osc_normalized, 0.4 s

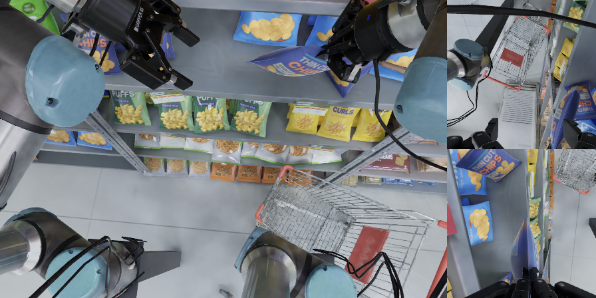R 411 -196 373, 31 32 -89, -95 9 -30, 3. L 350 27 415, -10 -70 -71, 99 -3 -11, 80. Camera 75 -41 840, 31 2 -95, 6 -100 0

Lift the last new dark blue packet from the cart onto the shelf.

[-0.122, 0.350, 0.129, -0.019, 0.369, 0.002, 1.00, 0.000, 0.000, 0.000, 0.000, 0.000, 0.000, -0.83]
